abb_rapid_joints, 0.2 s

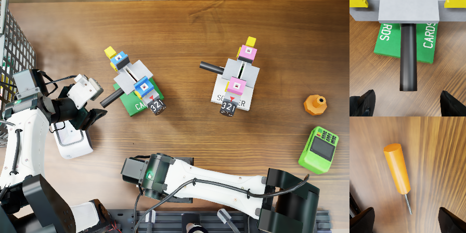R joints 73 106 76 -72 10 -13, 113 12 80, 11 -25 -96, 99 -4 12, 64. L joints 21 86 57 -46 37 65, 317 263 127, 42 -49 -77, -77 -64 -1, 63. Camera 30 32 906, 30 1 -95, 0 -100 -1
T_ROB_R: MoveAbsJ [72.9,106.3,75.8,-71.7,10.3,-12.7], vmax, fine, tool0;
T_ROB_R: g_MoveTo 64.3;
T_ROB_L: MoveAbsJ [21.1,86.0,56.7,-46.1,36.8,65.3], vmax, fine, tool0;
T_ROB_L: g_MoveTo 62.8;

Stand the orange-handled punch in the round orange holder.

T_ROB_R: MoveAbsJ [74.8,111.5,81.5,-75.2,11.5,-15.2], vmax, fine, tool0;
T_ROB_R: g_MoveTo 64.0;
T_ROB_L: g_MoveTo 62.0;
